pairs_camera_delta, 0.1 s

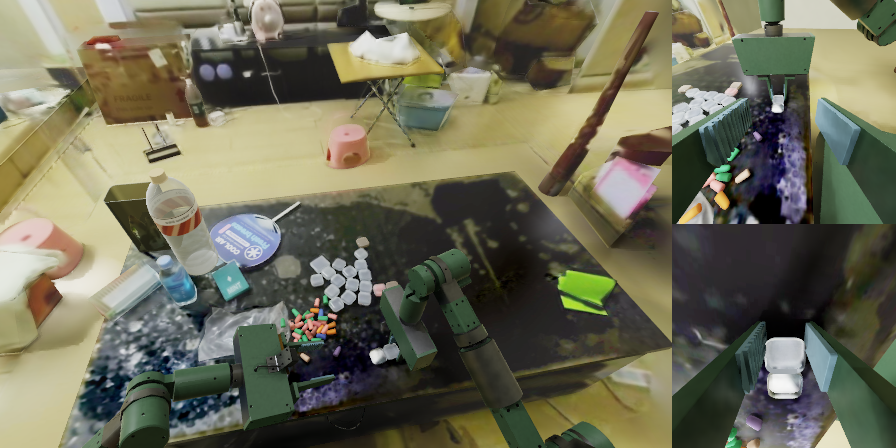R 145 293 750, 0 69 72, 33 68 -65, 34. L -29 260 603, 86 7 50, 32 69 -65, 61. Base. Camera 757, 0 -69 -72

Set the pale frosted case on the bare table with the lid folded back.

R: rotation rx=+0.1 ry=+0.0 rz=+0.0 grip=-4 | L: position x=+0 y=+0 z=+0 rotation rx=+0.1 ry=+0.1 rz=+0.0 grip=-1 | base forward=+0 left=+0 turn_left=+0.0
